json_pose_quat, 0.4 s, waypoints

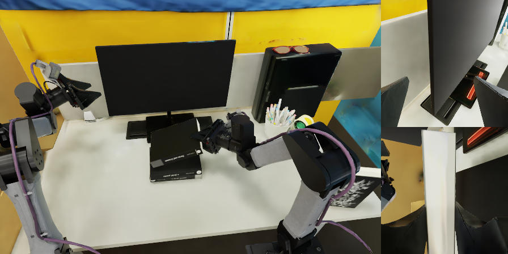R 377 -82 148, 73 63 -25, -1 -35 -94, 30. L 538 275 276, 56 -81 16, -83 -55 9, 86. Camera -222 6 772, 72 -8 -69, -12 -99 0
{"right": {"position": [0.377, -0.082, 0.148], "rotation": [0.519, -0.755, 0.231, -0.326], "gripper": 0.030}, "left": {"position": [0.538, 0.275, 0.276], "rotation": [0.383, 0.588, -0.276, 0.657], "gripper": 0.086}}

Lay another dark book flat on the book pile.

{"right": {"position": [0.372, -0.067, 0.133], "rotation": [0.554, -0.745, 0.223, -0.299], "gripper": 0.000}, "left": {"position": [0.538, 0.275, 0.277], "gripper": 0.087}}
